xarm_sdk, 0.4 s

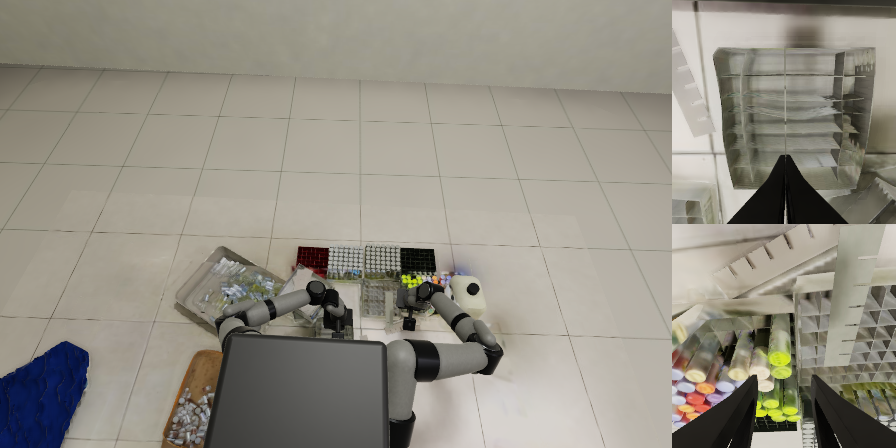R 429 -280 121, 25 -3 -97, 10 100 0, 35. L 314 -22 112, -20 -1 -98, -3 100 0, 0. Camera -159 -18 1471, 57 2 -82, 5 -100 2
right.set_servo_cartesian([429.3, -280.0, 121.1, -179.8, 14.5, 174.5])
right.set_gripper_position(335)
left.set_servo_cartesian([313.6, -21.8, 112.1, 179.9, -11.5, -178.0])
left.set_gripper_position(1)

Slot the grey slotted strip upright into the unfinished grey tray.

right.set_servo_cartesian([437.3, -283.1, 111.8, -180.5, 14.6, 174.2])
right.set_gripper_position(329)
left.set_servo_cartesian([311.0, -21.7, 110.7, 180.3, -11.5, -178.1])
left.set_gripper_position(0)
